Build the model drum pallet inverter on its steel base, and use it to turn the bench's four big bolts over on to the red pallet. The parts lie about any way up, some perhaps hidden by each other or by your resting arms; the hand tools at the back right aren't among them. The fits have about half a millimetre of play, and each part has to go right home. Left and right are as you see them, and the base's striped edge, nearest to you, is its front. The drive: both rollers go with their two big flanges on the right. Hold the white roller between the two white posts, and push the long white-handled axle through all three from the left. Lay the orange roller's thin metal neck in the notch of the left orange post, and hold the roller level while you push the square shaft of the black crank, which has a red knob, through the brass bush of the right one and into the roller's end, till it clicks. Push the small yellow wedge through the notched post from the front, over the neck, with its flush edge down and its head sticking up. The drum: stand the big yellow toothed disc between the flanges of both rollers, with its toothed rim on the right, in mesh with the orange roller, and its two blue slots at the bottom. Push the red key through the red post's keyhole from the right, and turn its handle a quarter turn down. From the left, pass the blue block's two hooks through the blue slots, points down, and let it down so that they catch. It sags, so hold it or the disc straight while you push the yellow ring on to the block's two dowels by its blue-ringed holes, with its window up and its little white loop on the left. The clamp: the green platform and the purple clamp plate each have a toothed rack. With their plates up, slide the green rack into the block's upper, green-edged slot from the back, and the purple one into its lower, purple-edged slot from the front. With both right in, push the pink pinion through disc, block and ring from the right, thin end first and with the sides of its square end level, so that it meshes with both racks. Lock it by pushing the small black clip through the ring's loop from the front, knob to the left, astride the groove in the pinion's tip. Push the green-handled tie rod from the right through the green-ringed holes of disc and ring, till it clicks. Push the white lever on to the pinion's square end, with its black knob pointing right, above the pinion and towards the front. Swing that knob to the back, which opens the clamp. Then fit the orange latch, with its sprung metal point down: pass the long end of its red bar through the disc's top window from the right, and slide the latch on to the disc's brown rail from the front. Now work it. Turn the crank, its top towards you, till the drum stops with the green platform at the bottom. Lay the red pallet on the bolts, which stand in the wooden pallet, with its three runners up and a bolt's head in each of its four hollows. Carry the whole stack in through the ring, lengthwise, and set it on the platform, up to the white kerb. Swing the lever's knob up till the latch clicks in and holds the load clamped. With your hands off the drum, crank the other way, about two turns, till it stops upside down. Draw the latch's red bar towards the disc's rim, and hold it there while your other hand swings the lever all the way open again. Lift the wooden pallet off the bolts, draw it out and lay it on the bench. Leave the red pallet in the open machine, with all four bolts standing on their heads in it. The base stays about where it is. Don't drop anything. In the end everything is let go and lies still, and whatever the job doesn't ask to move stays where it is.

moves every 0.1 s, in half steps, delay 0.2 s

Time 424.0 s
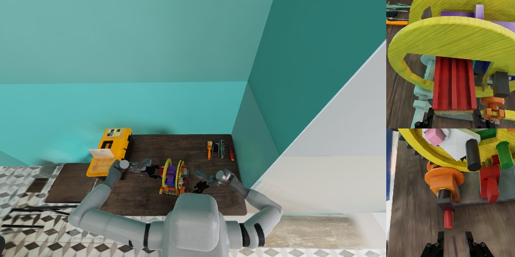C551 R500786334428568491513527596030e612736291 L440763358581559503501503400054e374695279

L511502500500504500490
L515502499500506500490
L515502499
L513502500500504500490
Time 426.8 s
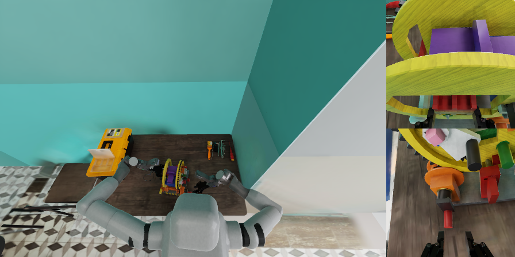C551 R500786334428568491513527596030e612736291 L451766359581558495490505401054e378694290

hold
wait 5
L501502497499500503490
L500502496497500503490
L502502493
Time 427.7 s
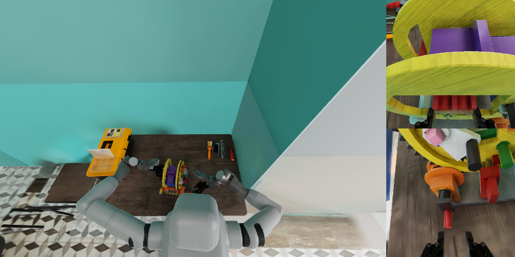C551 R500786334428568491513527596030e612736291 L451766359581559495490505401054e378693290

L502504493
L504504494
L503504497
L503504497
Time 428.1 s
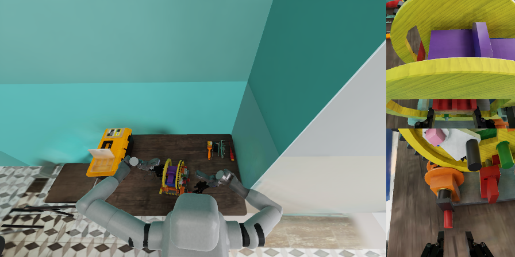C551 R500786334428568491513527596030e612736291 L452766358580559494490504401054e378693290

L505504496
L505504496
L500500500
hold
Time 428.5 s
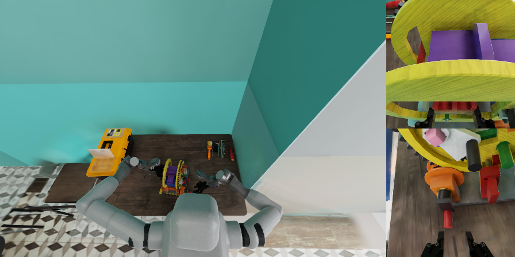C551 R500786334428568491513527596030e612736291 L453766358580559494490504401054e378693290

hold
hold
hold
L502502499500500500514
L502502499500500500510
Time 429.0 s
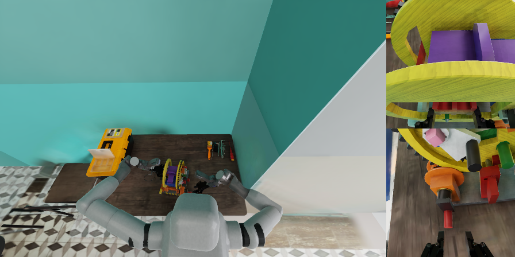C551 R500786334428568491513527596030e612736291 L453766358580559494490504401054e378693290

L500500500500500500507
hold
hold
hold
